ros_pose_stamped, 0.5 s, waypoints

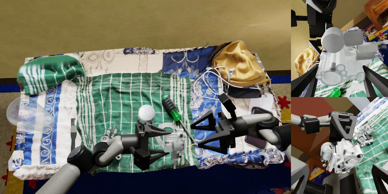R 407 -205 189, -12 98 -16, 73 -3 -69, 90. L 395 -114 158, 2 -99 -13, -79 7 -61, 63. Camera 270 -8 881, 35 -7 -93, -6 -100 5
right_pose: {position: {x: 0.4070, y: -0.2053, z: 0.1891}, orientation: {x: -0.683, y: -0.339, z: -0.217, w: 0.609}}
right_gripper: {position: 0.0897}
left_pose: {position: {x: 0.3950, y: -0.1144, z: 0.1576}, orientation: {x: 0.337, y: -0.673, z: 0.593, w: 0.286}}
left_gripper: {position: 0.0629}

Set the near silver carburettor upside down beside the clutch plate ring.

right_pose: {position: {x: 0.4421, y: -0.2165, z: 0.1909}, orientation: {x: -0.677, y: -0.569, z: -0.157, w: 0.440}}
left_pose: {position: {x: 0.3943, y: -0.0830, z: 0.1461}, orientation: {x: 0.461, y: -0.777, z: 0.387, w: 0.182}}
left_gripper: {position: 0.0456}
